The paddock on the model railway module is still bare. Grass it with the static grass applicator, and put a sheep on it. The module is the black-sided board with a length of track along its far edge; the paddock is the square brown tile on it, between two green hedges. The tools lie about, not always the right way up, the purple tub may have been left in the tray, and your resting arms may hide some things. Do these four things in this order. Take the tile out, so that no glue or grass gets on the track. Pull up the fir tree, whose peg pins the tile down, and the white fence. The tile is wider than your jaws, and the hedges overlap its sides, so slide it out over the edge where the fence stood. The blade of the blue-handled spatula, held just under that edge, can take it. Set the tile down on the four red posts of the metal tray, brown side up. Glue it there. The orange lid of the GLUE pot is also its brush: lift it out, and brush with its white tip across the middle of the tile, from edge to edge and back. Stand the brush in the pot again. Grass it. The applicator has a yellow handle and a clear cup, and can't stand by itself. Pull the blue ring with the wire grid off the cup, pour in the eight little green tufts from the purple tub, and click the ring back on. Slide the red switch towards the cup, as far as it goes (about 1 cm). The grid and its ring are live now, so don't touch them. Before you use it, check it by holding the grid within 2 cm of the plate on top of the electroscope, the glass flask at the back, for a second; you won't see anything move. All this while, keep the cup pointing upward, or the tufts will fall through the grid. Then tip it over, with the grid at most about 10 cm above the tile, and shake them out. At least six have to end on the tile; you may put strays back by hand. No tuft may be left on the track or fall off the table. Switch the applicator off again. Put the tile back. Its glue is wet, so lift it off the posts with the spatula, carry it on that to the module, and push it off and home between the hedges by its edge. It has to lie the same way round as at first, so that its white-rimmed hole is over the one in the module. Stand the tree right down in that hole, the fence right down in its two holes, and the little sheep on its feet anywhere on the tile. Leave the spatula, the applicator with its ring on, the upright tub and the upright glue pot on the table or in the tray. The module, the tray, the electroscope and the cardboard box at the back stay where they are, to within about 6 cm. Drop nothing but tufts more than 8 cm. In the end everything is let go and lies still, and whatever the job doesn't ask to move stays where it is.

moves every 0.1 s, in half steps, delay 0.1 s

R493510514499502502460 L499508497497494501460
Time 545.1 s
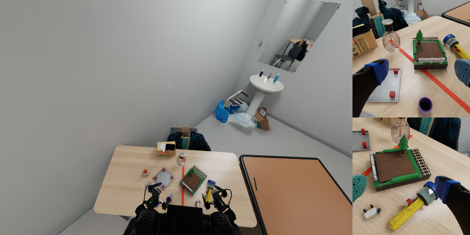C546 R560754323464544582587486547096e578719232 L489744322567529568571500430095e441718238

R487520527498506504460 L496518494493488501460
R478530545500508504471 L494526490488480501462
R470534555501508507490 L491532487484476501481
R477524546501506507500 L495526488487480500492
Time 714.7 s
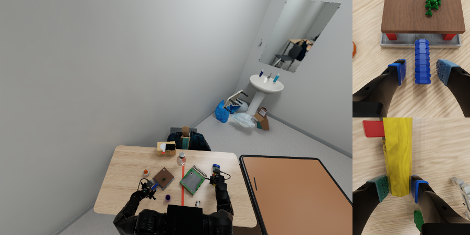C546 R584796347506599511596497472030e574729289 L462794340549570552573500432044e434724273

L505500503
L504500500
L504500500
L504500500
L504500500
L504500500
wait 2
L500500500500500500460
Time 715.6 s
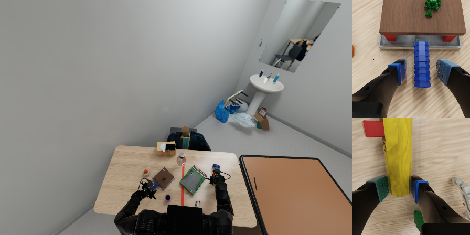C546 R584796347506599512596498472030e574729289 L462794340549570552573500432044e434724274

L500500500500500500460
L500500500500500500469
L500500500500500500480
L500500500500500500480
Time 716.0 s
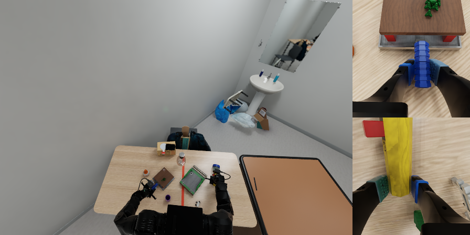C546 R584796347506599512596498472030e574729289 L462794340549570552573500432020e434724274

L500500500500500500480
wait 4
R500500500499500502515
R500500500499500502515
R500500500500500500513
hold
R500502496
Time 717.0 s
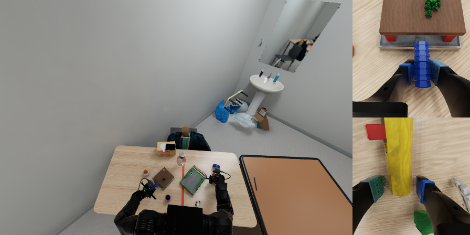C546 R584796348506599512596498472043e574729289 L462794340549570552573500432020e434724274

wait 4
R502486496499502502500 L496496498
R504472493 L492492498499498502490
R501456489 L489488495
R493448487503498499500 L485486490500500500490
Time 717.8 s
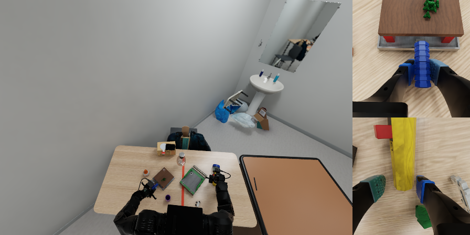C546 R584791347505599511596499472043e575729287 L463793340549570552573500432020e433723273

R475452487510488498500 L481486484
R463460484514482498500 L479486483502502501490
R450478475516474499500 L482486487
R439488474518470500500 L483484489
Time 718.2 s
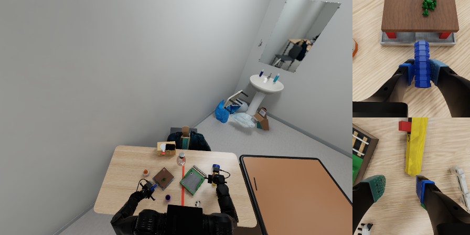C546 R577782345504598522599500484043e578731279 L460791337549570552573500431020e430721272

R434496471521468499500 L488474496
R431496472522466500500 L492470498
R432498470521466499500 L494462499
R432496470521466497500 L496454500
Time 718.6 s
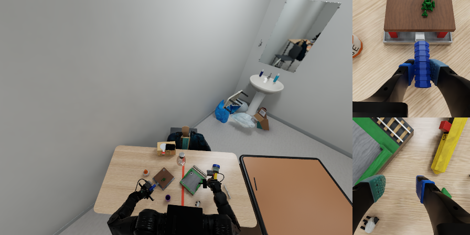C546 R563780341498593538600501505043e579732269 L459786336549571551573499431020e427716270

R429496471521466497500 L490454488
R429498471521466499500 L483460476e470444494
R429496471521466499500 L476474454
R429496471521466499500 L470484440
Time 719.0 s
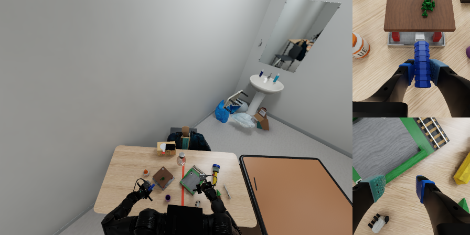C546 R550778338489585552596496528043e579732262 L457778333549569553573500432020e423708269

R429496471521464499500 L473496424496502503490
R429496471521464499500 L479502420494502504490
R431496472521466499500 L505502424495502502490
R428494473521466499500 L522500428
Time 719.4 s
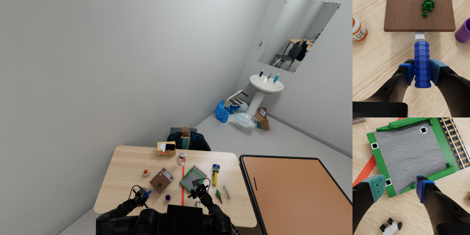C546 R536776334476576561587488548043e578732258 L454778319547571552574501432020e419699268

R431496472519468498500e489504486 L547498438496502500490
R435494474518470500500e487506489 L557500444
R452498480511480501500 L546498462
R453498483513478500500 L550496467
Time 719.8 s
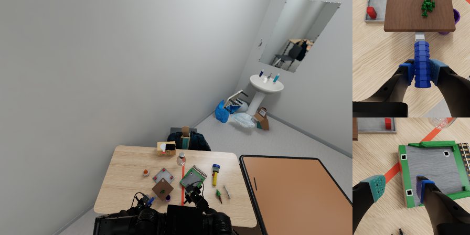C546 R525775330465568565576480562043e577733257 L462779309547573550573500432020e419697267

R442494482518472500500 L559496467498500499490
R457500483511480501500 L551494474
R472500488507488499500 L555492485
R476498495508488497500 L564492498
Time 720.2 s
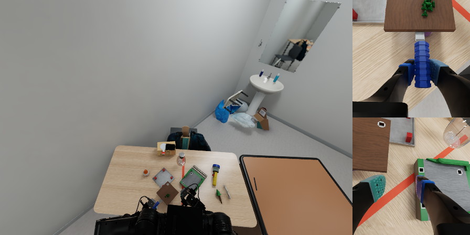C546 R517774327457562565567474570043e576733257 L470779304545575549573500432020e420700264

R480498495504492500500 L557488502504500496490
R491500500 L558488509505500494490
L563494513
L560488514504500496490
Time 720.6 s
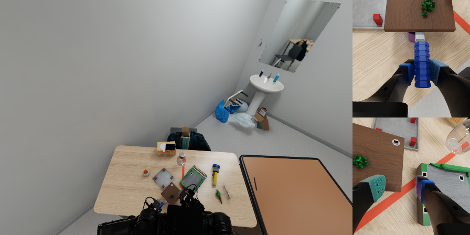C546 R515774326455561565565473571043e576733257 L481779304545575549573501432020e422706262

L557488515504498496490
L553492515
L555490514504500493490
L541490512504500493490
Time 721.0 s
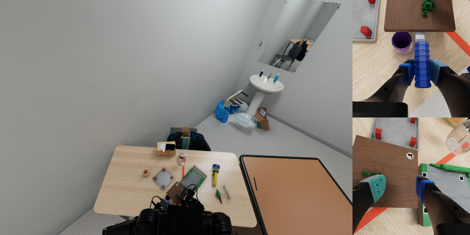C546 R515774326455561565565473571043e576733257 L490779305545575549573500432020e426713259

L530494511e520524487
L527498509503500499490
L525500508
L520502505
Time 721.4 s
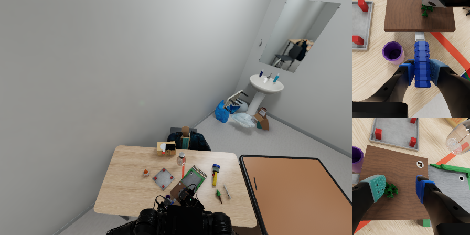C546 R515774326455561565564472571043e576733257 L495779306545575549573500432020e430718258

L518500509
L517502506
L516504504
L513504504
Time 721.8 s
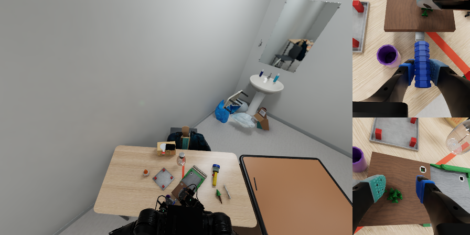C546 R515774326455561565564472571043e576733257 L498780306546574549573499432020e432720258

L508500506
L506496505
L504496504
L503496504
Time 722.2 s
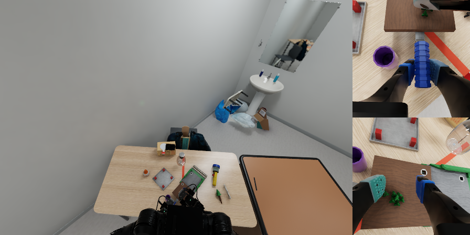C546 R514774326455561565564472571043e576733257 L499781306546574549573499432020e433722257

L502496505
L502496505
L502496505
L501496503
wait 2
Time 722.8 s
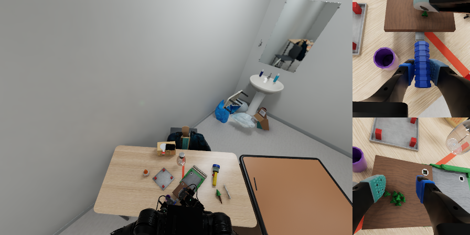C546 R514774326454561565564472571043e576733257 L499780307546573550573500432020e433722258

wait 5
R502504501500500500540 L501504503
R502510501500500500540 L504506506502500501490
R503518504500500500539 L507512513
R504524506500500500520 L510516516503498499490
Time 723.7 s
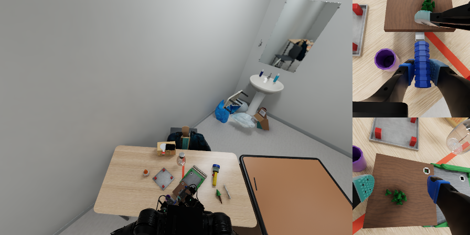C546 R515776327454561565564473571087e576734258 L499781308546573550574501432020e434723258

R505526507500500500508 L508516515
R504524506 L508514511503498499490
R502518505 L505510507
R503514504 L504508504
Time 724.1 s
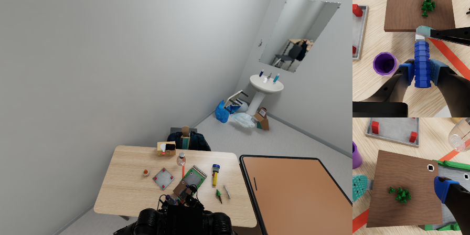C546 R515780328454561565564472571094e575734259 L500784310545572552574502433020e436725258

R503514504 L503508504
R503514504 L504506502
R501512503 L502506501
R500512500 L502506501
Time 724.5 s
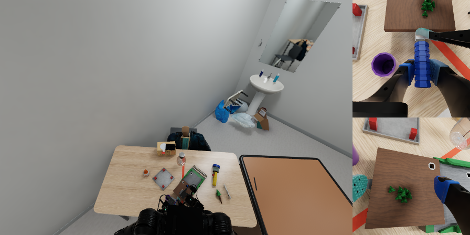C546 R516783329454561565564472571094e574735259 L501785310545572553574502433020e437725258

R500510500 L502506501
R500508500 L500506500
R500506500 L501504498
R501504498
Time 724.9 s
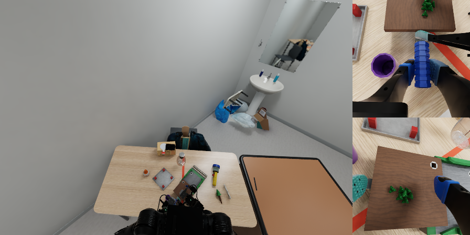C546 R516784329454560565564472571094e573735260 L501785310546572553574502433020e437726258

L501504498
L501504498
L501504498
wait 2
R504504500
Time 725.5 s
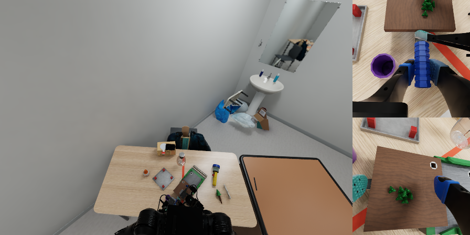C546 R516784329454560565565472571094e573735260 L501785310546572553575502433020e437726258

R510504503
R514506507
R514504512
R518504518
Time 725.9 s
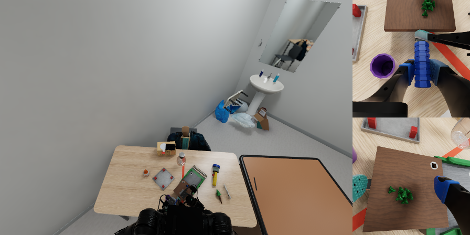C546 R516784329452560564564473572094e574735260 L501785310546572553575502433020e437726258

R522504522
R528502525500504496500
R531504527500504496500
R533504528500504496500
